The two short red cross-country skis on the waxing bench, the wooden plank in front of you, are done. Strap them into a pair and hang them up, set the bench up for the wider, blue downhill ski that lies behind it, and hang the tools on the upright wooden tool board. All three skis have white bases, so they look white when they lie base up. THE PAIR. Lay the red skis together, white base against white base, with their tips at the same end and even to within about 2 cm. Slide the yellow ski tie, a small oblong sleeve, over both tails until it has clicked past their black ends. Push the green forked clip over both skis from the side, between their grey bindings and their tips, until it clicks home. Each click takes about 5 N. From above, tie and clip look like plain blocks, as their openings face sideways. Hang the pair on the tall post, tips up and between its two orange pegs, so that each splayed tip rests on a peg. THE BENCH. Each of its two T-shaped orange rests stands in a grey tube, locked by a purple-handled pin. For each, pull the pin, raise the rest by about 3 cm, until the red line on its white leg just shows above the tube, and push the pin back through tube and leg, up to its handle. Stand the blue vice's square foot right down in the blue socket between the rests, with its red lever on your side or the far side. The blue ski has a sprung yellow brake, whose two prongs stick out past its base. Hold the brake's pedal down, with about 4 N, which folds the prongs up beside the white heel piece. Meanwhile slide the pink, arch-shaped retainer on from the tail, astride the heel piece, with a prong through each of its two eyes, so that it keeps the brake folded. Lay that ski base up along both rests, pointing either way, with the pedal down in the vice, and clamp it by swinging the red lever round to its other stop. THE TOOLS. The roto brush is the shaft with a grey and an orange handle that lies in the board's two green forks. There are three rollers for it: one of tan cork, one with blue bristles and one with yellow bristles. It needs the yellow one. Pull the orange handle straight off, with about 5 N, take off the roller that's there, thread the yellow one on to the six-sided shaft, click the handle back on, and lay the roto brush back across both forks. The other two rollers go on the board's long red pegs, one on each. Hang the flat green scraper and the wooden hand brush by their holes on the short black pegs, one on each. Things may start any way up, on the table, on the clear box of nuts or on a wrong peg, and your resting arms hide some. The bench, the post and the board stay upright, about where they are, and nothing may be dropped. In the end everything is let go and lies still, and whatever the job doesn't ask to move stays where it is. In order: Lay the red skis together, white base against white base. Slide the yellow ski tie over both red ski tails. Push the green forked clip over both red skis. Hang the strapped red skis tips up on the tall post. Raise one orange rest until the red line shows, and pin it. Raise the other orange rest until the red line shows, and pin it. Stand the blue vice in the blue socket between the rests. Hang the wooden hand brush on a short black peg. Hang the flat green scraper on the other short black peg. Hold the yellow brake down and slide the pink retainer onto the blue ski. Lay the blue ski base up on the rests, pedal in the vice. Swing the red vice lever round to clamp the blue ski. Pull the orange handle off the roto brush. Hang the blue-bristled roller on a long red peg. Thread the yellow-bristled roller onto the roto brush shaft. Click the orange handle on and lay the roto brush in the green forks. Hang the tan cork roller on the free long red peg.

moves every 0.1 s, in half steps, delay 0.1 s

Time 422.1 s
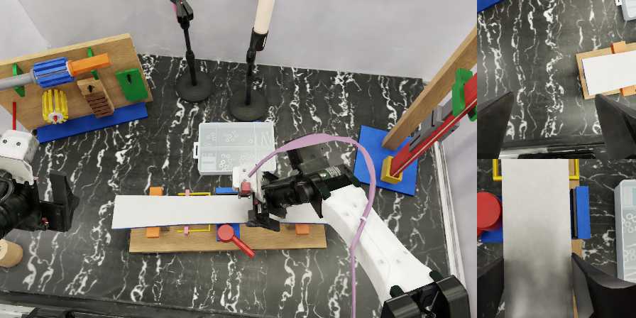C565 R507690307420560498499503600062 L421652306515565574598500480086

R504516498
R500500500500500500490
hold
hold
hold
R500500500500500500524
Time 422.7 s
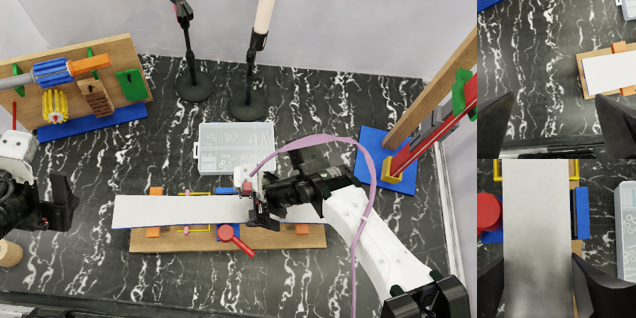C565 R507690307419559498499503600062 L421652306515565574598500480086

R500500500500500500524
R500500500500500500523
R504504496
R505506495
R505506493
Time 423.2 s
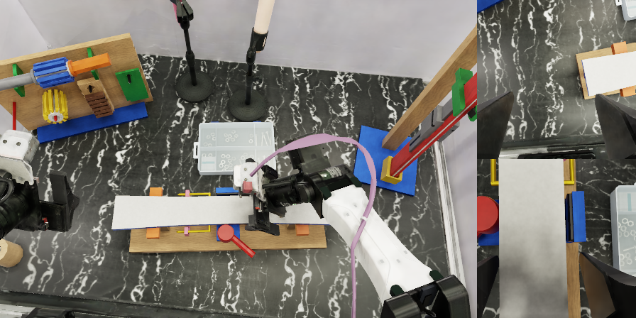C565 R506689308419558498499501600085 L421652306515565574598500480086

R505504495
R505506493
R505504495
R512500497
R518494498
R536478500
R553460504
R563436505502510500500
